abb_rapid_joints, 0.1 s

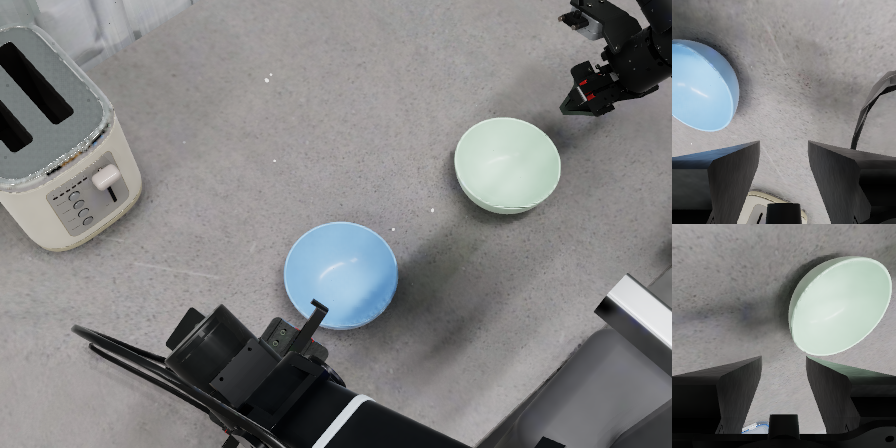R joints -13 72 24 -20 -17 4, 232 -255 108, 38 22 -90, 19 93 30, 37. L joints 4 71 29 -23 15 -10, 251 226 128, 37 -23 -90, -14 94 -30, 37. Camera 41 347 943, 31 -31 -90, -71 -70 0
T_ROB_R: MoveAbsJ [-12.5,72.1,23.6,-19.7,-17.1,4.2], vmax, fine, tool0;
T_ROB_R: g_MoveTo 37.4;
T_ROB_L: MoveAbsJ [4.0,71.5,28.7,-22.5,15.2,-10.5], vmax, fine, tool0;
T_ROB_L: g_MoveTo 36.6;

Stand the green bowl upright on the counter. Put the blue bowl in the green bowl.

T_ROB_R: MoveAbsJ [-12.7,76.5,25.9,-20.9,-17.8,3.8], vmax, fine, tool0;
T_ROB_R: g_MoveTo 36.3;
T_ROB_L: MoveAbsJ [4.4,75.7,30.5,-23.6,16.6,-10.5], vmax, fine, tool0;
T_ROB_L: g_MoveTo 36.5;
